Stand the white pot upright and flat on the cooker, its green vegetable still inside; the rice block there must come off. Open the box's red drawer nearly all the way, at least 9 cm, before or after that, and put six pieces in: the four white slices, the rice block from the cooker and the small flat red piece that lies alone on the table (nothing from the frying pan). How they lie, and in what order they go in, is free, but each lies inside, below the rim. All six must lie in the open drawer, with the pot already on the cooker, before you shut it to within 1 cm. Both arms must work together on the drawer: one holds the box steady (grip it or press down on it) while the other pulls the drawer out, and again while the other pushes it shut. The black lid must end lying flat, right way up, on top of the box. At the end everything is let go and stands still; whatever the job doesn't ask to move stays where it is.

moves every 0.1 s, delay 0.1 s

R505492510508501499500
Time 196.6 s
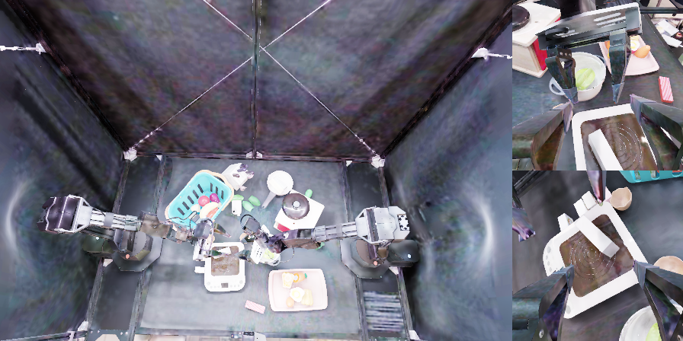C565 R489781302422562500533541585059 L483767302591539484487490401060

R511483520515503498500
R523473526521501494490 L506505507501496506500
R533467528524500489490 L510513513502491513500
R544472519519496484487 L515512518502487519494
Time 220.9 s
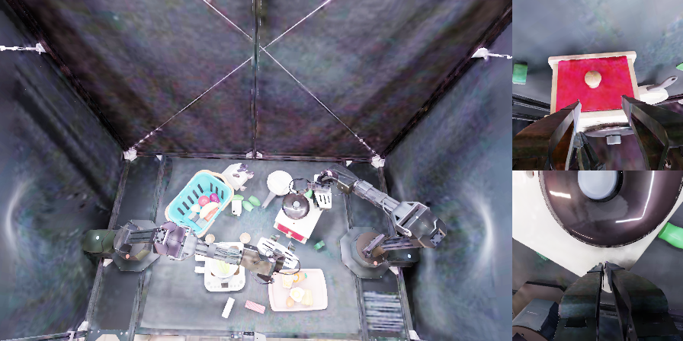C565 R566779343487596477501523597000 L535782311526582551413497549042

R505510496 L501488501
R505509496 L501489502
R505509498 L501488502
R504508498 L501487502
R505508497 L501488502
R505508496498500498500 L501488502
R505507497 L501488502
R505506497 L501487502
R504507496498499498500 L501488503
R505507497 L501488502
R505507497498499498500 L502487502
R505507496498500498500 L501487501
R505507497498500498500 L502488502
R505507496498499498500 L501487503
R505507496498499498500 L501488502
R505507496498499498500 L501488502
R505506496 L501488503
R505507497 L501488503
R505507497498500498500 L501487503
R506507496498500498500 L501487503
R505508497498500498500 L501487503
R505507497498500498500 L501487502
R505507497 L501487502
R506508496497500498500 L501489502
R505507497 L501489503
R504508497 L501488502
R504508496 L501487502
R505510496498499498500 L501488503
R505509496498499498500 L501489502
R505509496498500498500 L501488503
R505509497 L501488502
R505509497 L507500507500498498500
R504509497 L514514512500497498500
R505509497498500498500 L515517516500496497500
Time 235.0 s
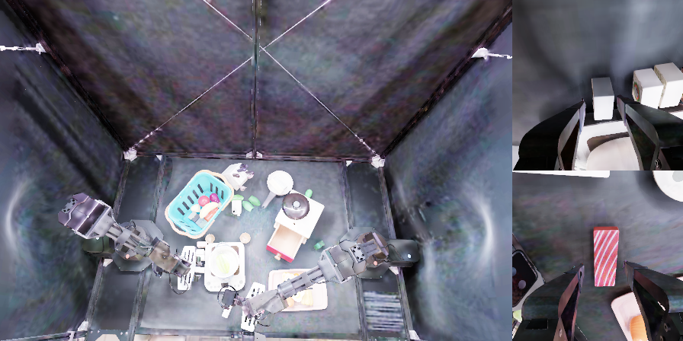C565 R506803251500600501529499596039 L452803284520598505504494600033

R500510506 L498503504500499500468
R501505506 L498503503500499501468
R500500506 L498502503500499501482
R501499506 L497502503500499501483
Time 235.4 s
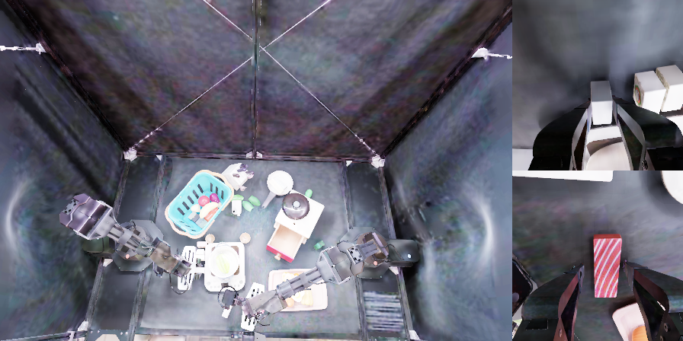C565 R506807251500600501529499596039 L452804285520598504504495600019

R500499505 L499501503500499500483
R500499506 L498502503
R501501506501500500460 L497502504
R500499506501500500460 L497502504
R501499505501500500474 L497503504
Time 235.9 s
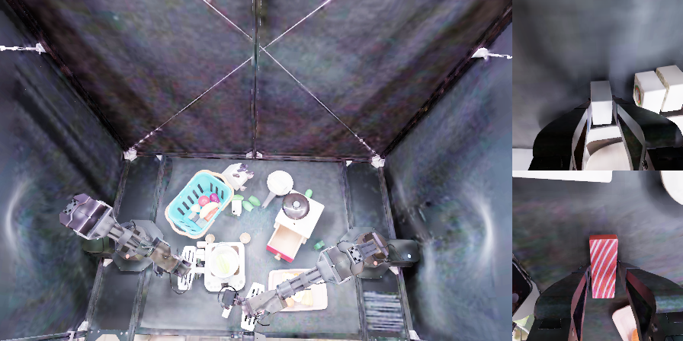C565 R506807251500600501529499596025 L452804285520598504504495600019

R501499505501500500476 L498502503
R501499505501500500476 L498502503
R501499505501500500476 L498502504
R501500506 L497502503
R501499505 L497503504
R501499505 L497485502
R501499505 L498467501500500499490
R500479504501499501490 L498447499
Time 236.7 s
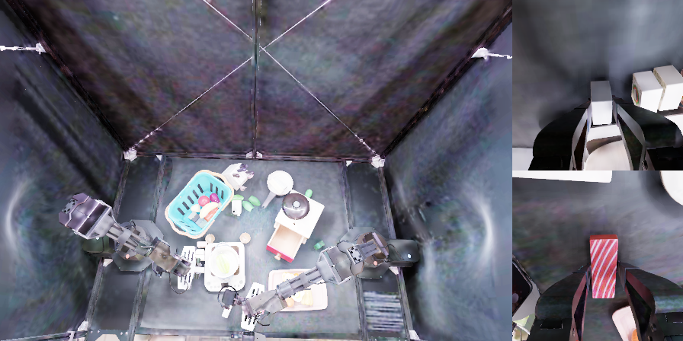C565 R506807251500600501529499596025 L452800285519598505504494600019

R499458503 L498437498
R499434508499497503490 L498443498
R500418512498495504490 L499452498
R507429525498485503490 L499473498
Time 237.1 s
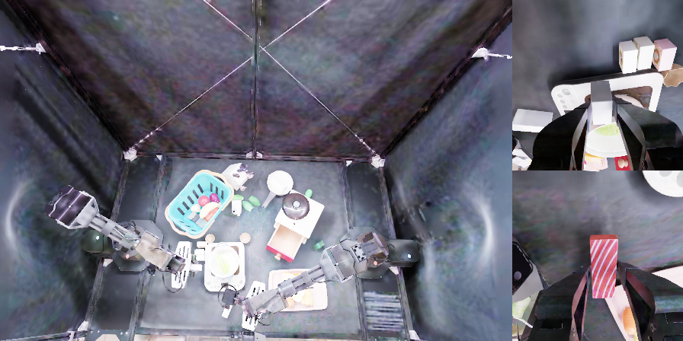C565 R508797253503600502526497597025 L452783285521598504504495600019

R514446534498476503490 L500487498
R522460544498471502490 L501495498
R526466550499471501490 L501496498
R527472551499471501490 L501497499
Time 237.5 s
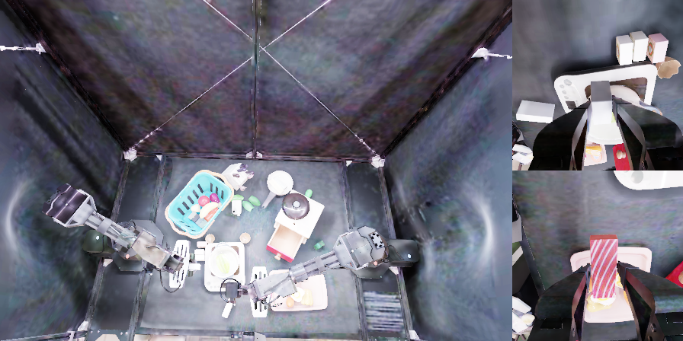C565 R513780264502600500495500600025 L451779285520598505503495600019

R527478550499471501490 L501497499
R528486550499470500490 L501497498
R528490549499470500490 L501497499
R529493549499470500490 L502497498
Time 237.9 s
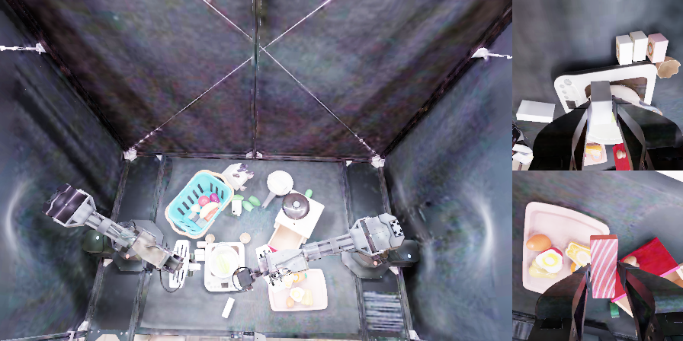C565 R522775282503600499457502590025 L451778285520598504504495600019

R529495551499471500490 L500498499
R528494551499471501490 L502497498
R530497551499471501490 L501497499
R527498542499476500490 L501498499
